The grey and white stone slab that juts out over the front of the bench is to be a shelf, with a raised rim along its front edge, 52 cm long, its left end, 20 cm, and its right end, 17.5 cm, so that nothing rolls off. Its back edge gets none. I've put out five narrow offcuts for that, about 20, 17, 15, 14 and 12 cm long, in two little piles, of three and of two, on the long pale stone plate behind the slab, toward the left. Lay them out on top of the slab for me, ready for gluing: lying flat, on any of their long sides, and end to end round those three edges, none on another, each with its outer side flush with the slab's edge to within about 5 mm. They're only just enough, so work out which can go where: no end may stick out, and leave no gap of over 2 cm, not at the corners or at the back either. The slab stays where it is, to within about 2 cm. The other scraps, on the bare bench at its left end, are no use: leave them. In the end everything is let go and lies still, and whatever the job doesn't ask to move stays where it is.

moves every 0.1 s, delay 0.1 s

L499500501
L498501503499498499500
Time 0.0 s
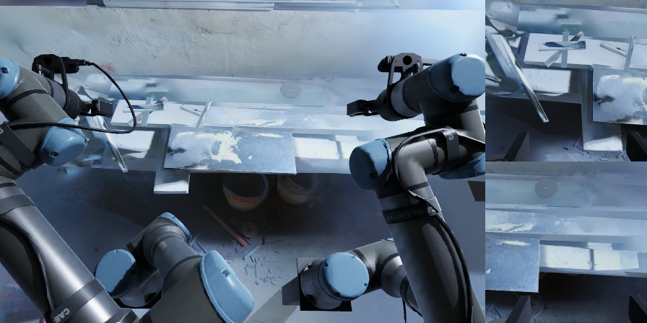C562 R581654365499588548600501501087 L402656367502588547600497501088

L496502508498495497500
L493502513497493495500
L491503517497491494500
L489505521496489493500
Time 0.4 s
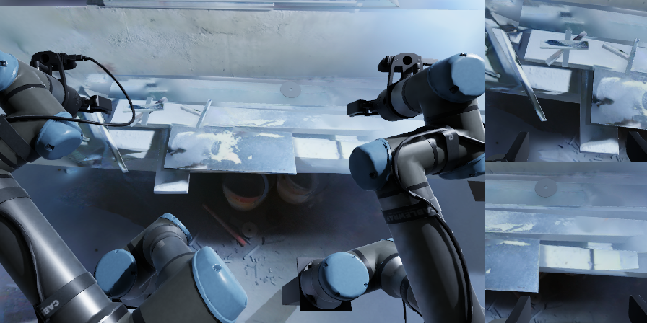C562 R581654365499588548600501501087 L400657370503589545599493507088

L488508525495486492500
L486510529494484491500
L486514532494483491500
L486517536493481491500
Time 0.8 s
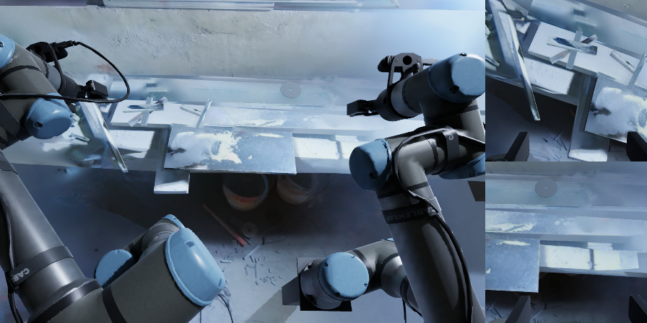C562 R581654365499588548600501501087 L396660379505592540595484526088

L487521539492480491500
L488524542491479491500
L490529544491478491500
L492533546491477492500
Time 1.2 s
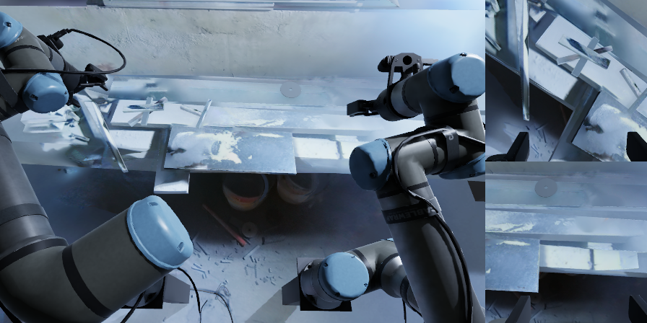C562 R581654365499588548600501501087 L391668393507594532583477551088

L494538547490477493500
L496542547490477494500
L498545546489477495500
L501548545490476496500
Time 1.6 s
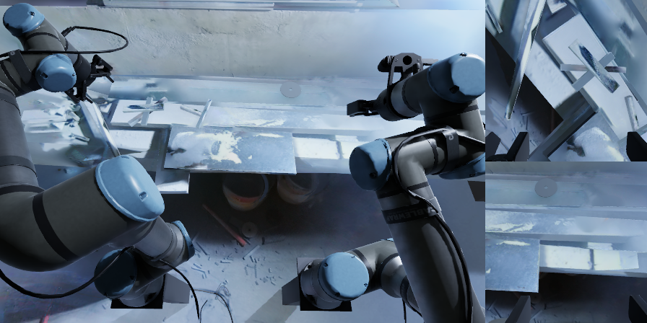C562 R581654365499588548600501501087 L388683409508597522562478575088

L503550544490477497500
L506552541491477497500
L508553538491479498500
L510553535491479499500
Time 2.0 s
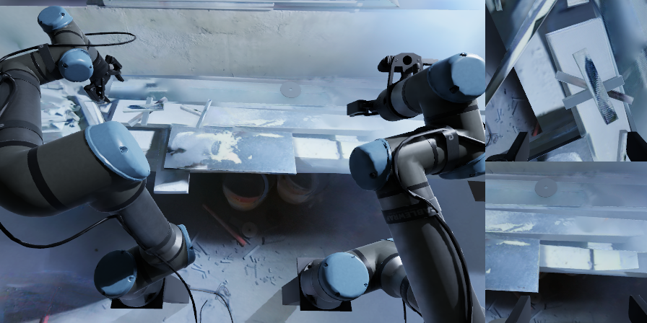C562 R581654365499588548600501501087 L389701425507599512537486592088

L511552532492481500500
L511549528493482501500
L511546523493485501500
L511541520494486501500
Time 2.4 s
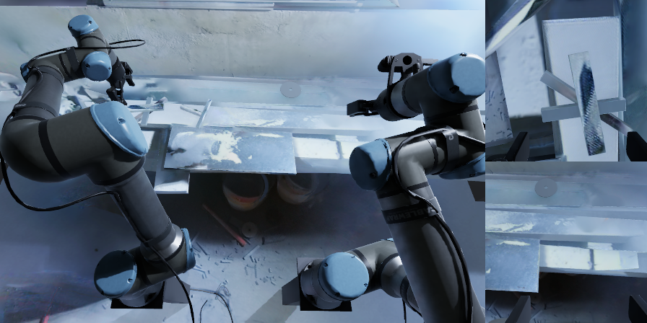C562 R581654365499588548600501501087 L393719436506600504513495599088

L510536516495488501500
L509529513497490501500
L506522509497493501500
L504513506498496501500
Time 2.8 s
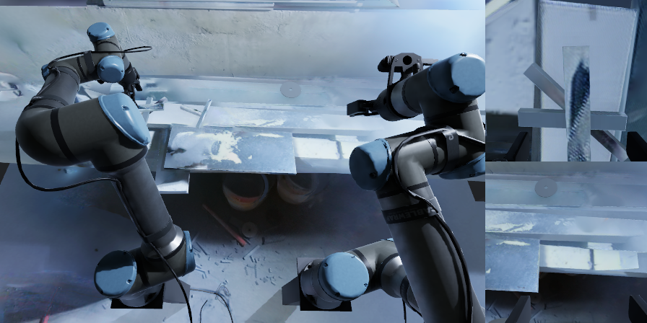C562 R581654365499588548600501501087 L396732441505600498499502600088

L501506503
L500502501
L500501501
hold
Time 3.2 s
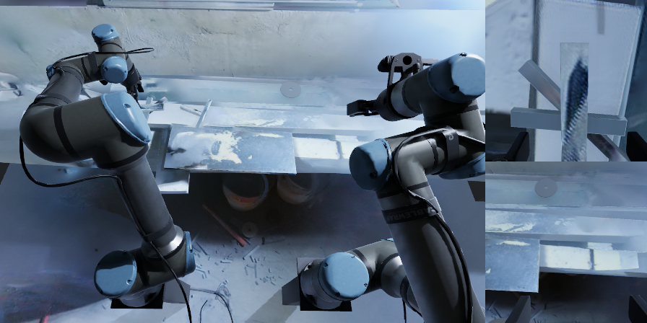C562 R581654365499588548600501501087 L397734442504600497496503600088

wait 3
L500503500500500500465
L501506499500500500465
L501509499500500500466
L501510498500500500483
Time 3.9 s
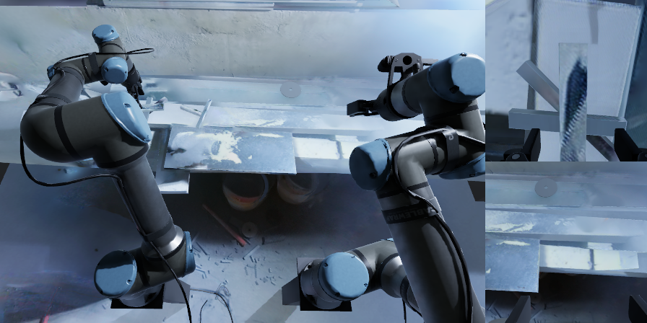C562 R581654365499588548600501501087 L397735442504600497496503600062

L501510498
L501510498
L501511498
L501513499
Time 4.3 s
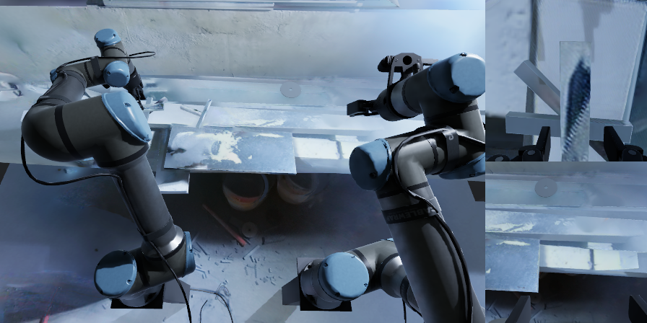C562 R581654365499588548600501501087 L397739442504600497496503600052

L501512499
L500511499
L500507499
L500506499
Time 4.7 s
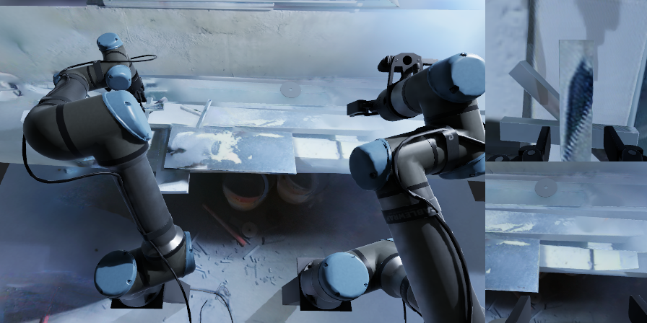C562 R581654365499588548600501501087 L397742442504600497496503600052

L500503499500500500460
L500503499500500500460
L500502499500500500460
L500501499500500500466
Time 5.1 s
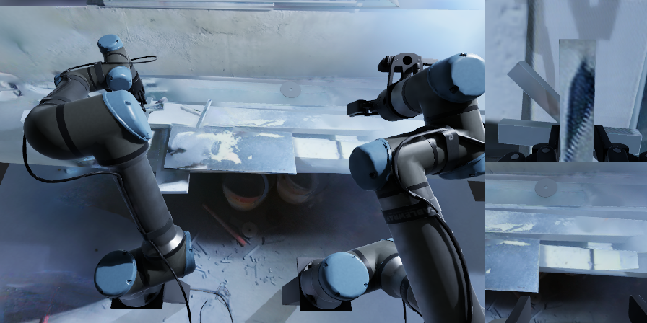C562 R581654365499588548600501501087 L397743442504600498496503600033

L500501499500500500470
L500500499500500500470
L500496499500500500470
L500492499
L500480499
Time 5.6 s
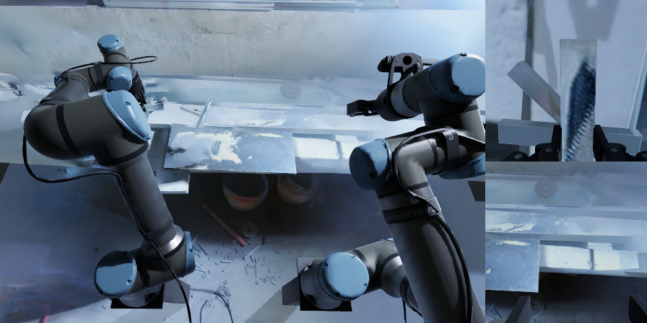C562 R581654365499588548600501501087 L397743442504600497496503600031

L500469501
L511457497500508500490
L522451492501516500490
L520465493501514500490
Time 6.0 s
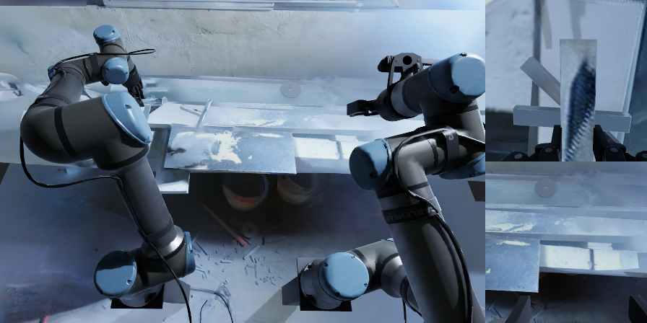C562 R581654365499588548600501501087 L399732441504600497501503600031

L508484497501506500490
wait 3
L507501501500502500490
L530504503500508500490
L563508504501517500490
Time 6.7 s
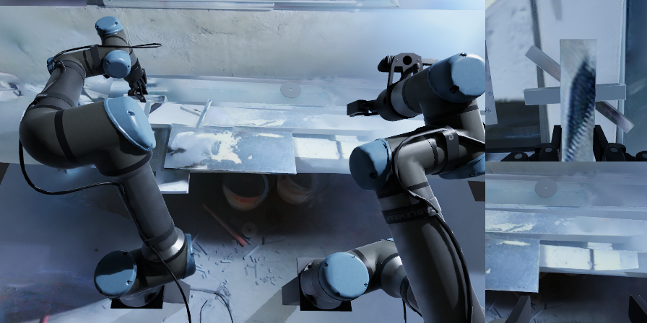C562 R581654365499588548600501501087 L405726440504600497512502599031

L596512503501526500490
L623516496501533501490
L644519484501539501490
L657520470502543501490
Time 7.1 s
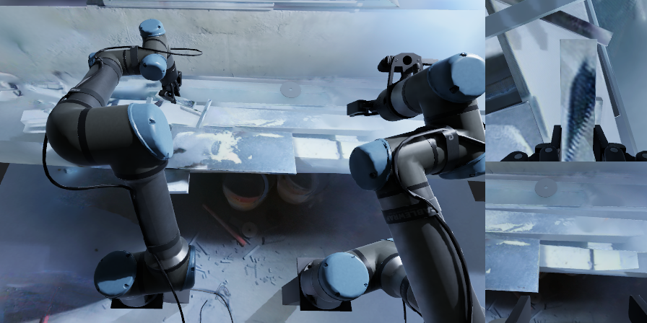C562 R581654365499588548600501501087 L440731441502600497544502590031

L602513476501528500490
L604515465501528500490
L615517451501533500490
L603515455501529500490
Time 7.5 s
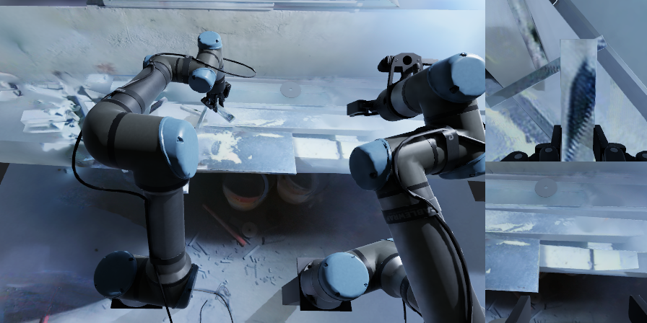C562 R581654365499588548600501501087 L484736431501600498576501565031

L593515448501528500490
L595514438501529500490
L584512443501526500490
L567511446501522500490
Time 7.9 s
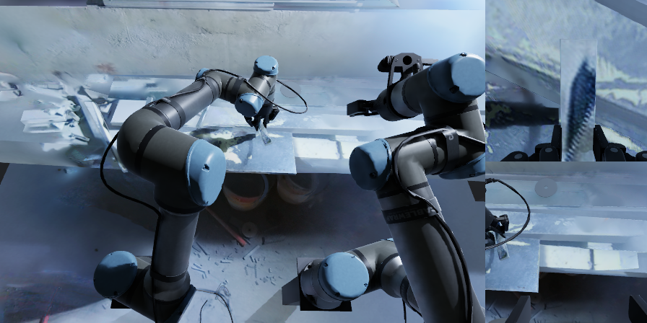C562 R581654365499588548600501501087 L523742411500600499595500530031

L561510447501521500490
L571512434501525500490
L541508458500515500490
L517503482500507500490
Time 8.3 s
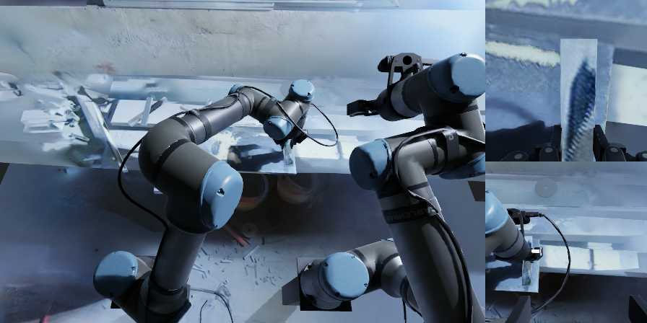C562 R581654365499588548600501501087 L546746392500600500600500504031

L503502495
hold
hold
hold
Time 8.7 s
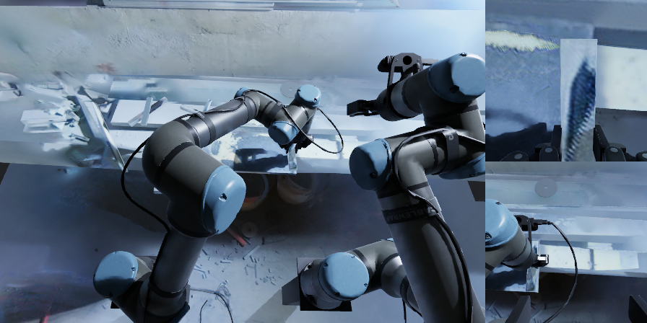C562 R581654365499588548600501501087 L548746389500600500600500500031

L501504500
L501507500
L500510500
L499510499
L499508499
L500506500
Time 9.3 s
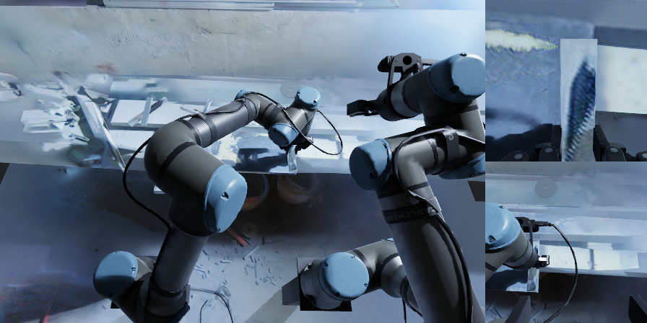C562 R581654365499588548600501501087 L548749389500600500600500500031

L500504500
L499503500
L499501500500500500516
L499501499500500500516
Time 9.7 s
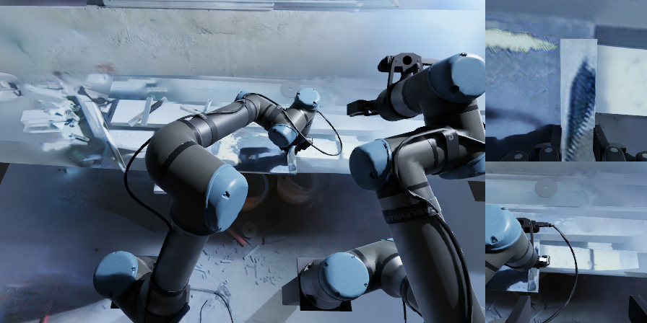C562 R581654365499588548600501501087 L548750389500600500600500500031

L500500500500500500516
L500500499500500500508
L500495500
L500491500
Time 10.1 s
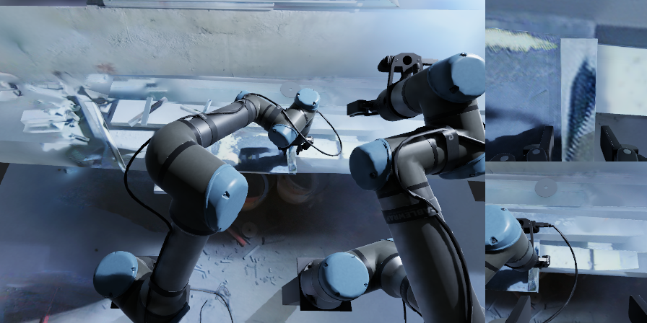C562 R581654365499588548600501501087 L548750389500600500600500500047

L500479500
L500470501
L489458505500502499500
L478452509500505499500
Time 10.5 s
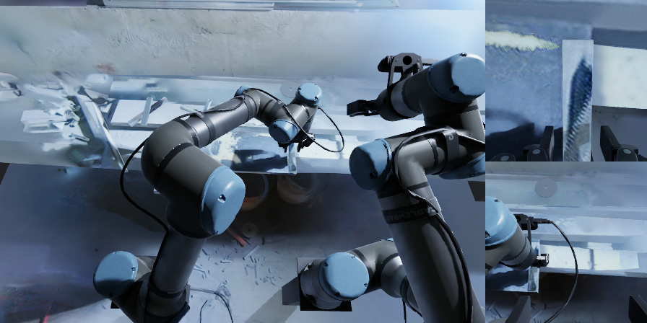C562 R581654365499588548600501501087 L548743389500600499600500500046

L481466508501504499500
L491486503
hold
hold
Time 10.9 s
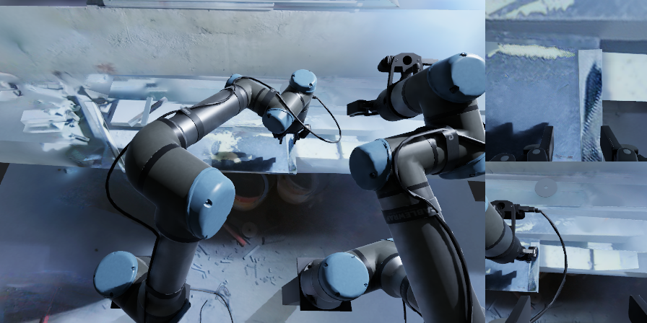C562 R581654365499588548600501501087 L543733391501600500600499496046

hold
L495500505
L478501522
L453502545
L426503566
L402505577
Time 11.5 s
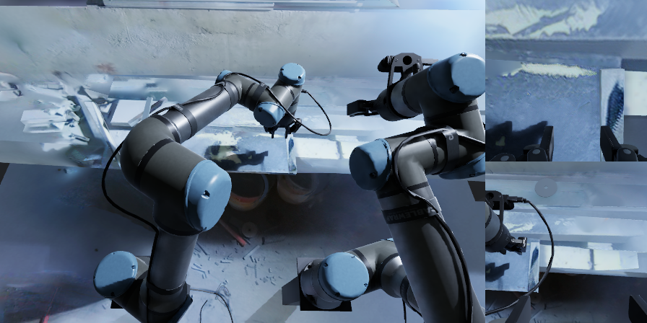C562 R581654365499588548600501501087 L532733401501600500600499496046

L380506582
L361506579
L407504549
L400504541
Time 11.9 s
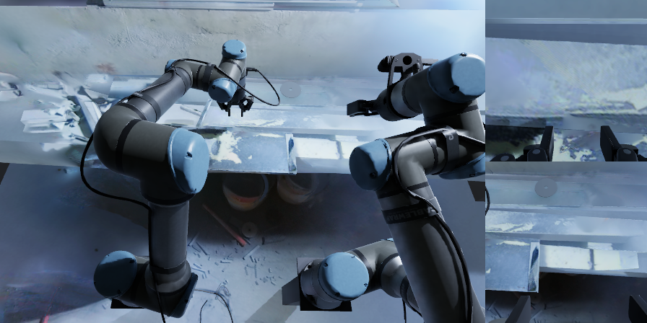C562 R581654365499588548600501501087 L488735428501600500600499496046

L383505537
L395505532
L399504521
L392504515
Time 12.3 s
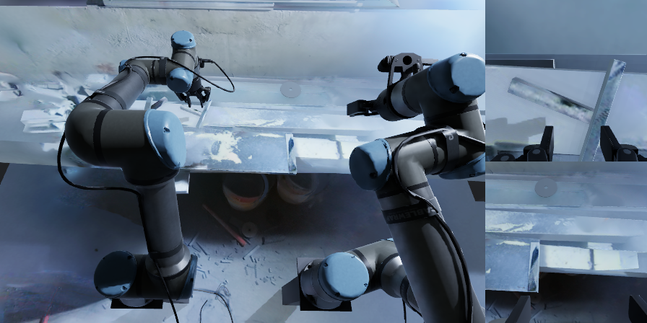C562 R581654365499588548600501501087 L452737439501600500600499496046

L359505513
L383505503
L412503497
L445502496
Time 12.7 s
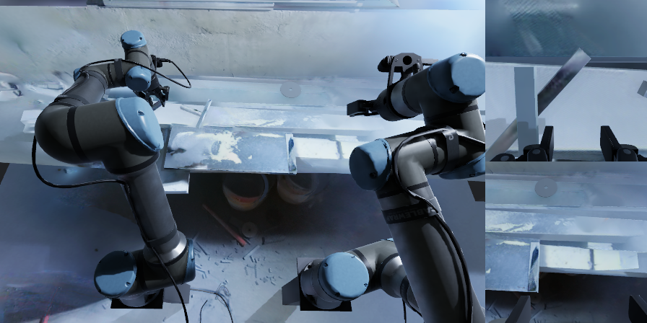C562 R581654365499588548600501501087 L409739441501600500600499496046

L476501498
L494501500
hold
hold
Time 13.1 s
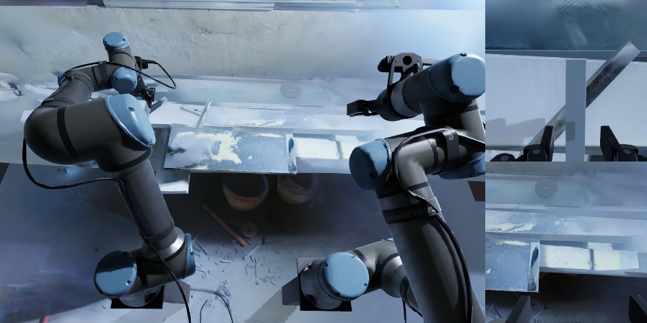C562 R581654365499588548600501501087 L399739440501600500600499496046

hold
L500506500
L500512500
L500512499
L500511499
L500511499
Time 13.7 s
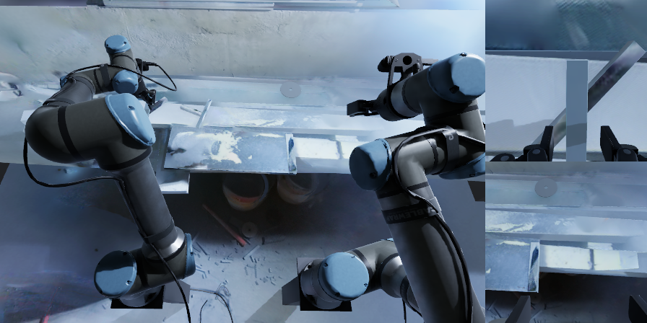C562 R581654365499588548600501501087 L399742440501600501600499496046

L500513499
L500511499
L500508500
L500505500
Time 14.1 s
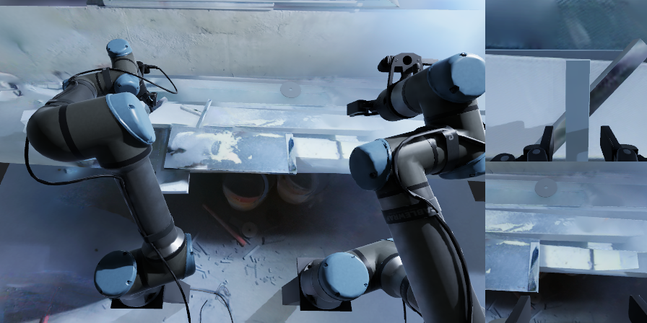C562 R581654365499588548600501501087 L399745440501600501600499496046

L500504500499500500460
L500502499499500500460
L500502499500500500460
L500500500500500500472
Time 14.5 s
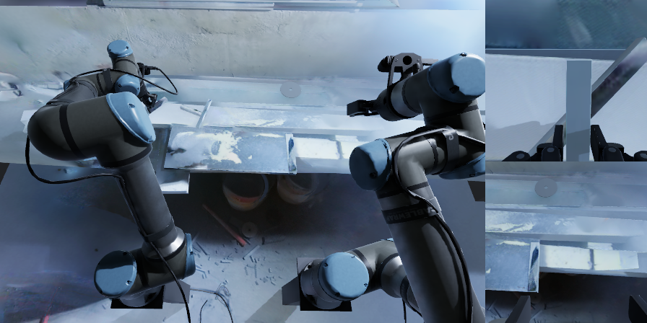C562 R581654365499588548600501501087 L399747440501600500600499496025

L500500500500500500479
L500500500500500500479
L500496500500500500479
L500492500
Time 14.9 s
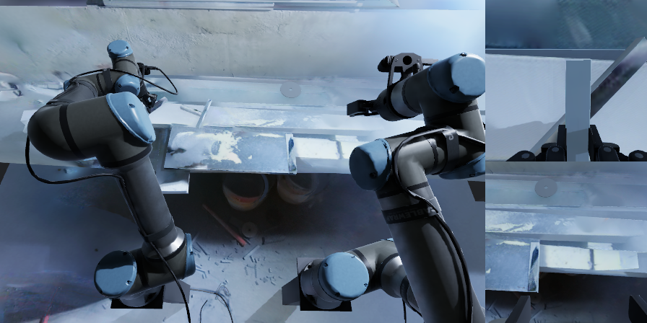C562 R581654365499588548600501501087 L399746440501600500600499496022

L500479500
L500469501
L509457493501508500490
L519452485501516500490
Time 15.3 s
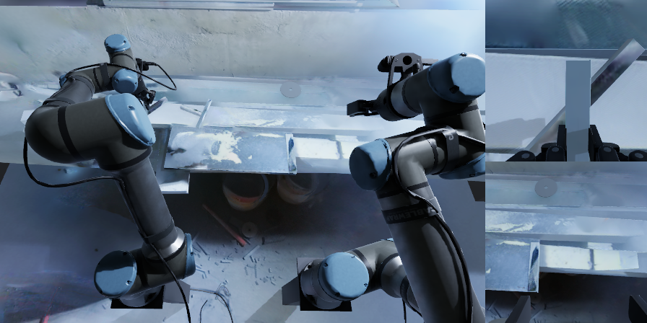C562 R581654365499588548600501501087 L399739439501600500600499495022

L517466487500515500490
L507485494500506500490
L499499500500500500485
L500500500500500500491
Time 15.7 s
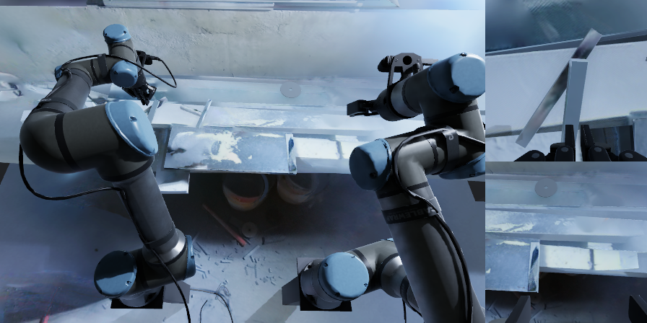C562 R581654365499588548600501501087 L404729436501600500598499482007

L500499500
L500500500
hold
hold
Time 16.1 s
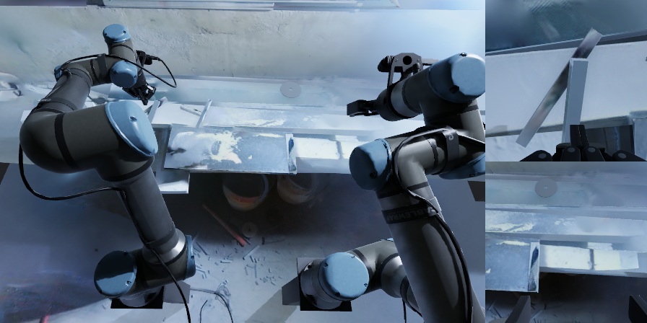C562 R581654365499588548600501501087 L404729436501600500598499482001

hold
L501505499503501502540
L501509498505502505540
L502512497506502506540
L502509498505502506528
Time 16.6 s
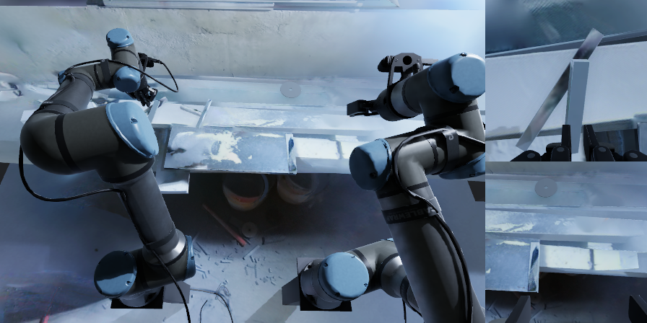C562 R581654365499588548600501501087 L404731436497600504598503481021

L502509498505501505516
L501508498505501504500
L501507498505501504500
L501506498504502503500
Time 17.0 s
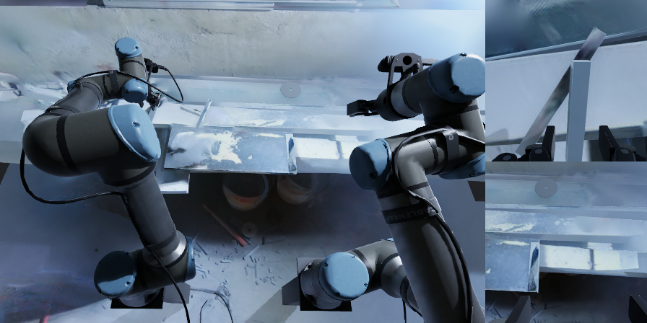C562 R581654365499588548600501501087 L405735435491599510597511479044

L502506498503502503500
L501505498503501503500
L501504499503500503500
L501503499503500502500
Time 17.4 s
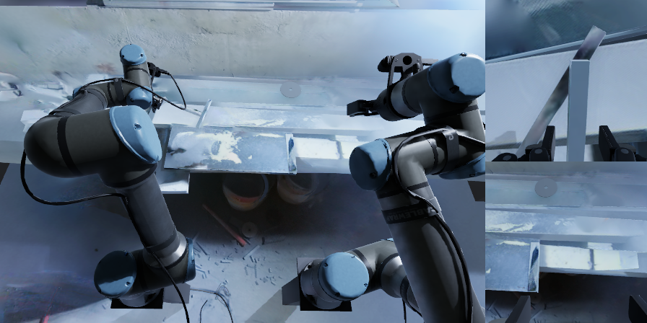C562 R581654365499588548600501501087 L405737435487598514596516478044

L501503499502501502500
L501503498
L501503499502501502500
L501503499
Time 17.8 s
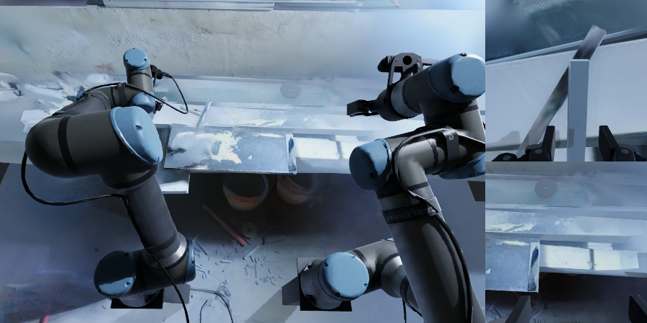C562 R581654365499588548600501501087 L405738435485597516596519478044

L501503499502501502500
L500502499
L500503499502500502500
L501503499
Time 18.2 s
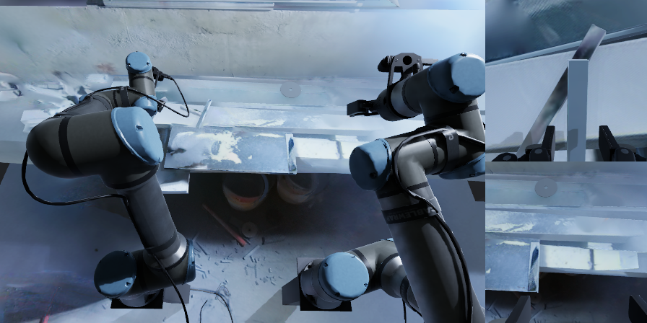C562 R581654365499588548600501501087 L405739434483597519595521477044

L501503498502500501500
L501503498501501501500
L500503498
L500502500501501502500
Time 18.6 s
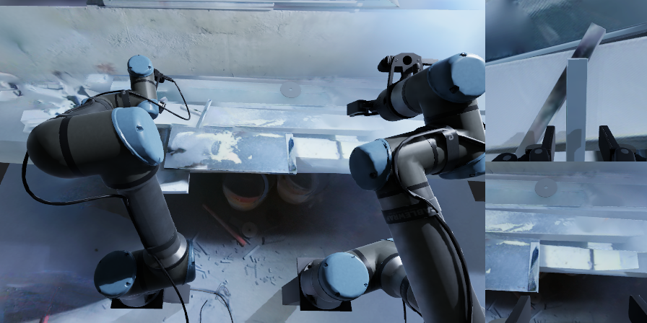C562 R581654365499588548600501501087 L405740434482596521595523478044

L501503499
L501504499502500502500
L501503499
L501502499
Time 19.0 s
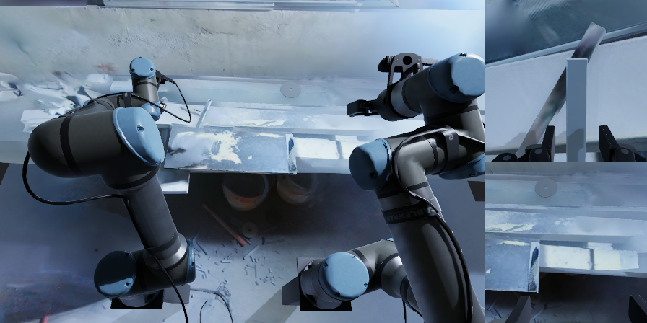C562 R581654365499588548600501501087 L405741434480595522594525478044

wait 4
L499505501
L498510503
L497514504
L496514503
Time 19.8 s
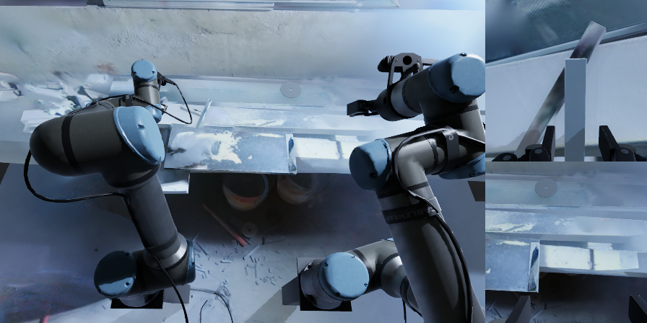C562 R581654365499588548600501501087 L405744434479595523594526478044

L497511503
L497509502
L498506502
L498504501
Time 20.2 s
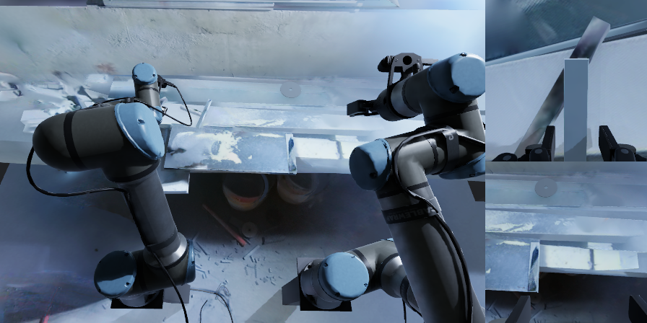C562 R581654365499588548600501501087 L404747435479595523594526478044

L499503501499500500460
L499502501500500500460
L499501501500500500460
L499500501500500500475
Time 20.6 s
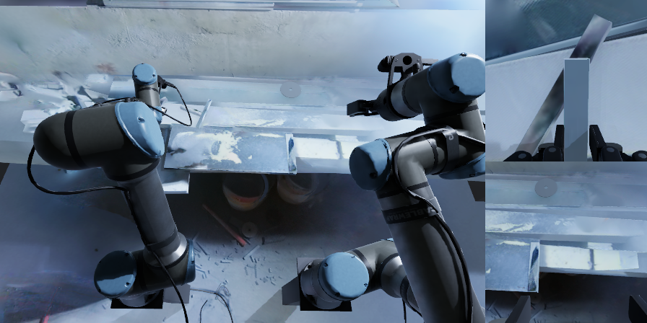C562 R581654365499588548600501501087 L404748435480595522594525478024

L499500500500500500479
L499500500500500500479
L499495500500500500479
L500491500
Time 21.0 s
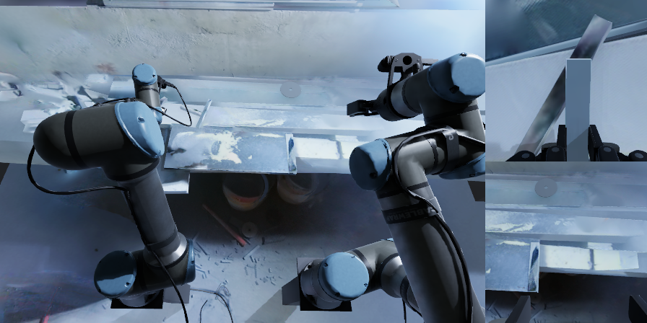C562 R581654365499588548600501501087 L404748435479595522594525478022

L500479500
L500469502
L509457494499508500490
L519451486497516500490
